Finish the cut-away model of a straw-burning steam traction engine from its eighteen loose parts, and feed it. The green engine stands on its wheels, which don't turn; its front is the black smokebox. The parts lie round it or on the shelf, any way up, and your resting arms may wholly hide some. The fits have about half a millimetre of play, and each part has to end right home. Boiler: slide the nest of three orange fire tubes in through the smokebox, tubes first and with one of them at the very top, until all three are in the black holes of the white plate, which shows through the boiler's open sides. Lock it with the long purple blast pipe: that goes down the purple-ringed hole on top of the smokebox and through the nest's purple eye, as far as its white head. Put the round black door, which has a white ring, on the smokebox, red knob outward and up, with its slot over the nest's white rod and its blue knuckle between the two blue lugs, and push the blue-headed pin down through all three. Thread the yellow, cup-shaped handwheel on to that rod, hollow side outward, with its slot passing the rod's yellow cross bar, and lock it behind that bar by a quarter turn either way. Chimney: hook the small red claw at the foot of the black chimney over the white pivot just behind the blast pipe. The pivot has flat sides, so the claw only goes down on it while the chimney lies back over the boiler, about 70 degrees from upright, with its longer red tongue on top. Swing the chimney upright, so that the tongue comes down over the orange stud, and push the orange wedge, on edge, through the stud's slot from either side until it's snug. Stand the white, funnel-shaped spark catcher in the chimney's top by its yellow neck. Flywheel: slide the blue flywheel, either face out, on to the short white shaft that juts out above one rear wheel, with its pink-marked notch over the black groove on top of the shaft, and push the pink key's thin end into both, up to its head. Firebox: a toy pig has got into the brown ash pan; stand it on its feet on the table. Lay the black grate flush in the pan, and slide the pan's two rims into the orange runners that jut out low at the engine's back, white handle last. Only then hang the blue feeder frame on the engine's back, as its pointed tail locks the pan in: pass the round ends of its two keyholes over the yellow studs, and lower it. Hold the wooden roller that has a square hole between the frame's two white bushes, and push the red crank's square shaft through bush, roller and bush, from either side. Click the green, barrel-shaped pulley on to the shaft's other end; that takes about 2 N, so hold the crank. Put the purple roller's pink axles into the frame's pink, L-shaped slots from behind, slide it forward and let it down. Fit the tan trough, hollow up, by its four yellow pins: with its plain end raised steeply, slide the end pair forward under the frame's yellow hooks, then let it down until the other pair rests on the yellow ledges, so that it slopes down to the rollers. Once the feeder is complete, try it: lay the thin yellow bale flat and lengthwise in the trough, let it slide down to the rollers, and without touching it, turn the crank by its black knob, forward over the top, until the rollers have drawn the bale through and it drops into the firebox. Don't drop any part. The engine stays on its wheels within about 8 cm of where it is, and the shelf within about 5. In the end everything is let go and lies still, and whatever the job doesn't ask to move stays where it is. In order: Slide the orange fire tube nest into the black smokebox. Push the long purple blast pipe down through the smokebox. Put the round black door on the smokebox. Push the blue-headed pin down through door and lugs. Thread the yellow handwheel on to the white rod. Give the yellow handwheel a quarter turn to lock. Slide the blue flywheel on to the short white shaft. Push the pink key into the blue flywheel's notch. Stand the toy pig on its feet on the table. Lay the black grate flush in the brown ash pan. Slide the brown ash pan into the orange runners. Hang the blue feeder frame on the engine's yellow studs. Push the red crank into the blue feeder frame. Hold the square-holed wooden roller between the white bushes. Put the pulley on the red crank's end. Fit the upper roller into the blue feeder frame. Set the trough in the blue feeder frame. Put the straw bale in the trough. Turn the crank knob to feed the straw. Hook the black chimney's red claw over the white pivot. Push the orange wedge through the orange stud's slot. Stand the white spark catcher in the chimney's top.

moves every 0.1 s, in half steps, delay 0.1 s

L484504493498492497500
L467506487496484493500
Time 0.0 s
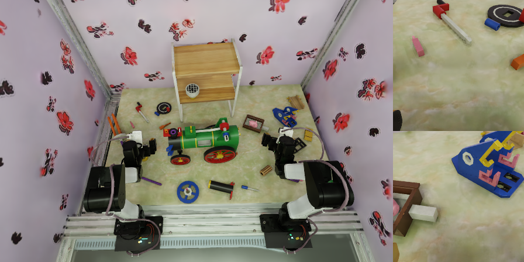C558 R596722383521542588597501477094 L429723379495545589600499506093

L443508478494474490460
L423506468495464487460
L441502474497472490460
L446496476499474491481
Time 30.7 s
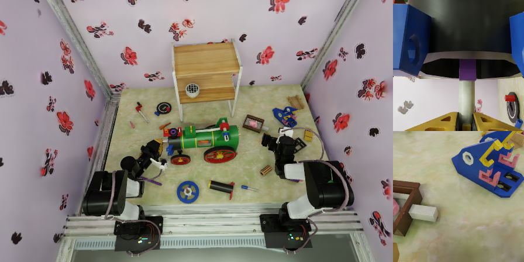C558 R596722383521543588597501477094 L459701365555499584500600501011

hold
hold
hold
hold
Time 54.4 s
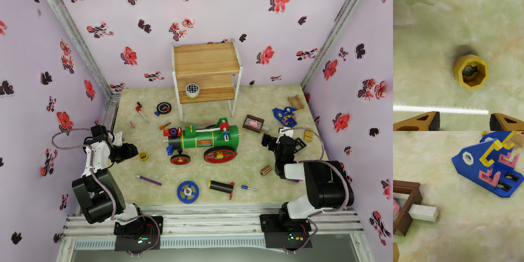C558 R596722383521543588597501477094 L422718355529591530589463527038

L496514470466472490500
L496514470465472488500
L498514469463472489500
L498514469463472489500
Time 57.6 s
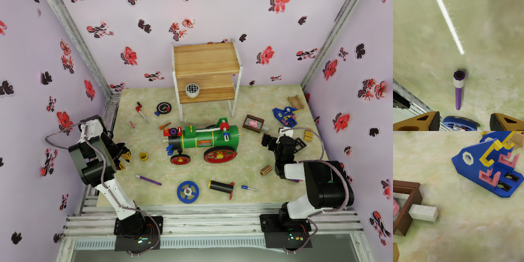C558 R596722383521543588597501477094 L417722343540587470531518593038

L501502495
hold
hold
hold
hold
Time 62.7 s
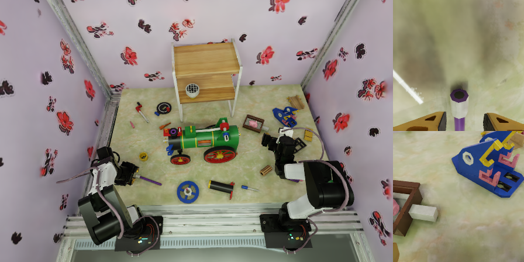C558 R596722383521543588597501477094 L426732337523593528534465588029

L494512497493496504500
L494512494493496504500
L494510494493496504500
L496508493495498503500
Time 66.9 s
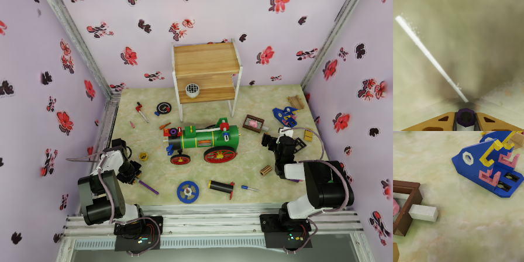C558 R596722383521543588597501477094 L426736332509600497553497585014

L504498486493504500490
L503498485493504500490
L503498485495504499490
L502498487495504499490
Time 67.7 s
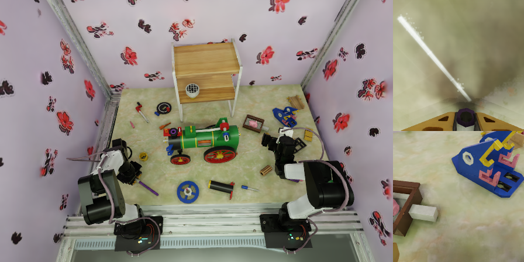C558 R596722383521543588597501477094 L426736331509599495555499584014

L501498495
hold
hold
hold
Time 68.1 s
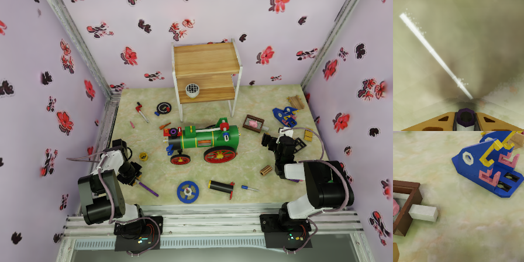C558 R596722383521543588597501477094 L427736330510599494555500584014

L499502505
L496506509504500502490
L497510506
L499516503501500502490
L499516503
L498514508
L498510513
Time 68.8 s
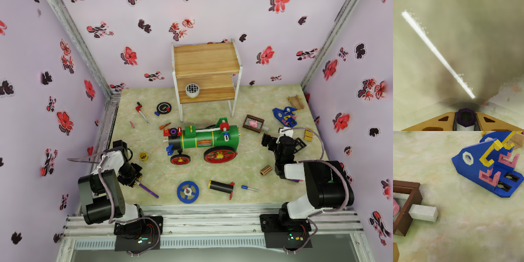C558 R596722383521543588597501477094 L427737329510599492555501584014

L496510514
L496508514
L496508514
L500500500500500500490
hold
L500498500
hold
L500498500500500500526
L502496499500500500526
L503490494495500499520
L502482487492498498500
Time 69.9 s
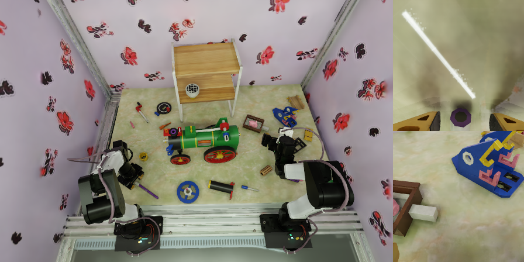C558 R596722383521543588597501477094 L427737329510599492555501584038

L503464477489498497500
L503448470484498496500
L494416497495498499500
L484390521508498502500
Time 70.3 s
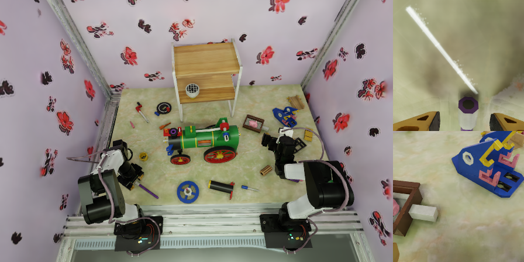C558 R596722383521543588597501477094 L427733328511599488555504583038

L486408520508500502500
L493440500
L501474478494500497500
L502482476492498498500
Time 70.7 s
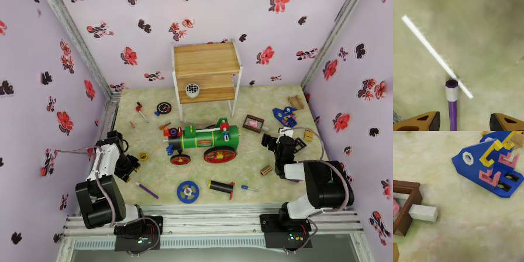C558 R596722383521543588597501477094 L426724332509599494556500583038

L500482484
L501484486
L499484491
L498486497
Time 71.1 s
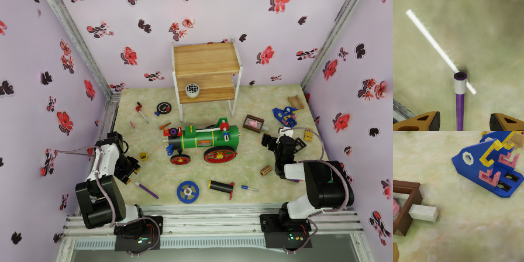C558 R596722383521543588597501477094 L426723330510599490555502583038

L498488501
L498494501
hold
hold
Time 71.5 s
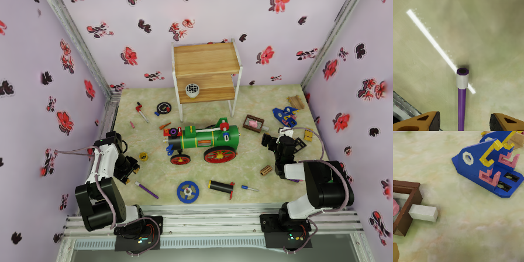C558 R596722383521543588597501477094 L426721330510599491555502584038

hold
L502510503497502488500
L506520503490502476500
L506534503483502464500
L510546501475502454500
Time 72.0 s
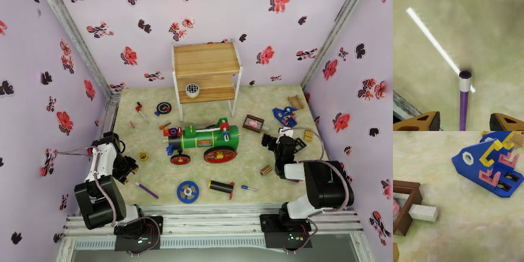C558 R596722383521543588597501477094 L424723330515598488554503584038

L510552501477502453500
L511548503482502457500
L515540503489502465500
L523532500494502474500
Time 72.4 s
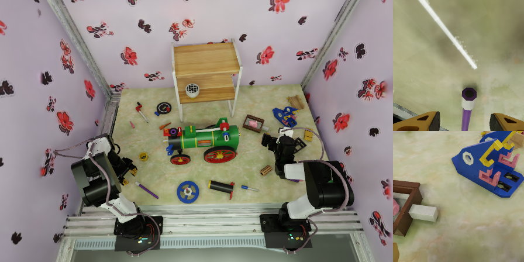C558 R596722383521543588597501477094 L422731330531592476554503584038

L527528498495502480500
L527526498498500485500
L524528497496500486500
L524530493497500488500
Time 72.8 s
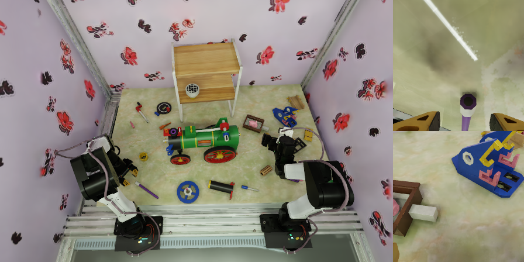C558 R596722383521543588597501477094 L423732330535591475555502584038

L528532488495498487500
L530534484495498487500
L528530488496498489500
L525526492496498489500
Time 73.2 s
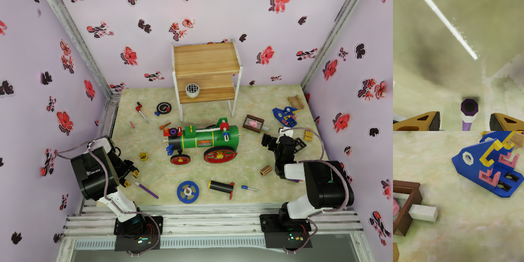C558 R596722383521543588597501477094 L424734329536590474555502584038

L522522494497498490500
L522520494497498490500
L524520493496498489500
L524520493496498489500
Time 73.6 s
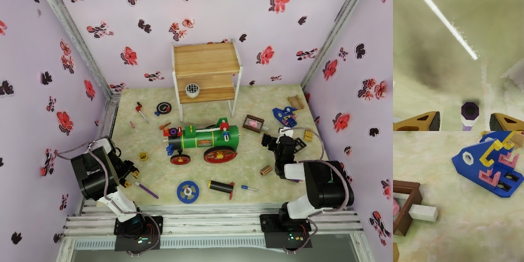C558 R596722383521543588597501477094 L424735329536590474555502584038

L520516495497500490500
L513508499
L505502501
hold
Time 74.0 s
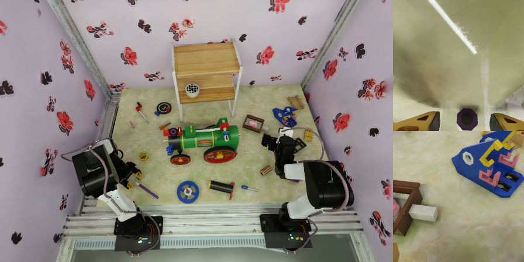C558 R596722383521543588597501477094 L427737328540588473555501584038

hold
hold
L501500497498500501462
L501500497498500501462
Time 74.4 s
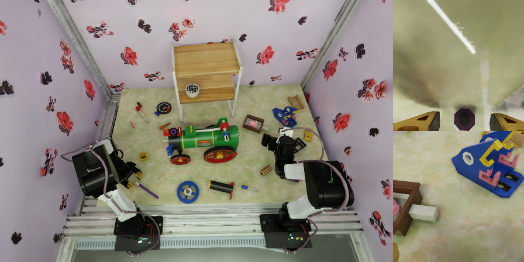C558 R596722383521543588597501477094 L427737328540588474555500584017

L499500498498500501484
L499500498500500500489
L499500498500500500489
L499500498500500500489
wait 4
R481508488488490503500 L506474487492500498490
R462516478477480504500 L513446474485500495490
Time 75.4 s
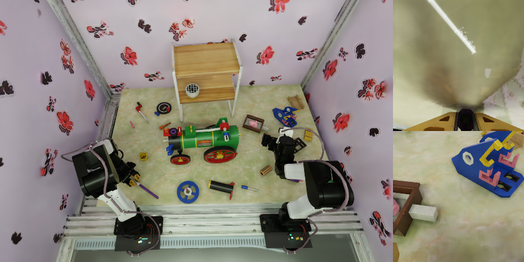C558 R596722382521543588597501477094 L427737328540588473555501584013

R462514478477480504500 L512444472485500495490
R444474487484472505500 L511412491499502503490
R427438494491464505500 L508386514513506511490
R410402502499456505500 L516366530526512520490
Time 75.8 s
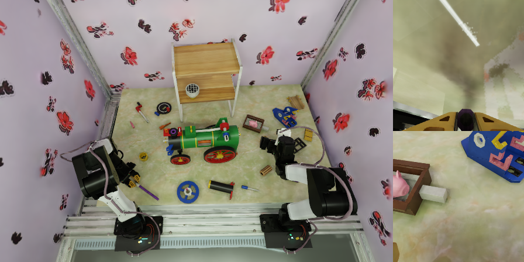C558 R590721379511551585599502486094 L428729327540587472556501583013

R405392500500452507500 L524364532530514524490
R402406495494450506500 L533376525530514527490
R401418486490450506500 L532384518530514527490
R398422484490448506500 L529390522531512528490
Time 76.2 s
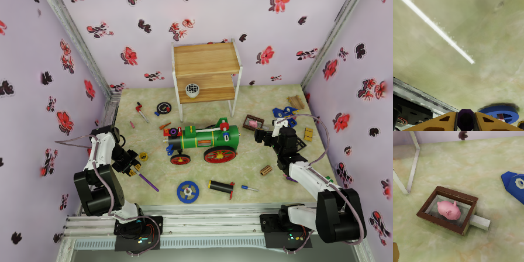C558 R577701382491546588600506507094 L434711335528595487565492575013

R397418482492448507500 L526394524533512529490
R397416482494446506500 L525398527537512532490
R396414480496446505500 L524398530540512532490
R397418479499446505500 L522398533542510531490
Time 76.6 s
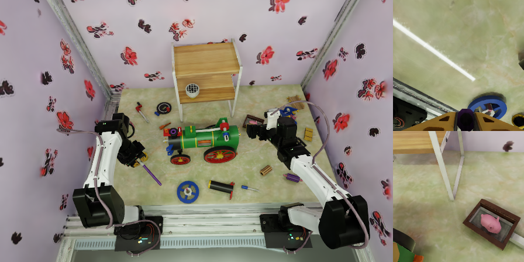C558 R562688382469546583595510530094 L441697340516599502575487565013

R396426480499444505500 L519398540546510531490
R397442479496444505500 L519398540548508530490
R397452482493444504500 L520396542549508529490
R397458479493446504500 L519394544551508528490
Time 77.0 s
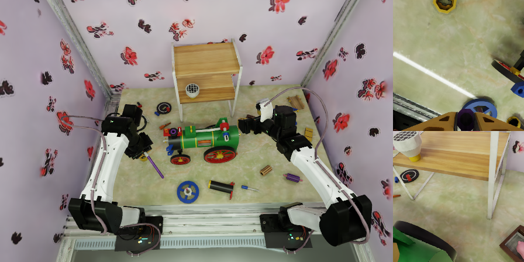C558 R548675381448543574585512552094 L448685345505598519583485554013

R397460479496446505500 L517394545553508527490
R425476479495458503500 L504418535543502521490
R426480481497458502500 L506416538544502520490
R422480481498456504500 L512410544547504521490
